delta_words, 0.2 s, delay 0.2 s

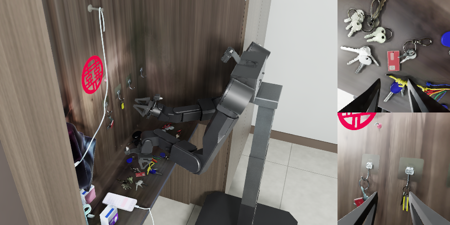R -173 1039 1606, -93 -37 6, 11 -12 99, 47. L -137 1284 1396, -17 99 -2, -17 -1 99, 42. Camera 1355, 0 56 83, 100 0 0

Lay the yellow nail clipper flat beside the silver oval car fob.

R left 7 down 55 away 20 tipnear 7 cw 7 tipright 8 open 1 L right 0 close 1
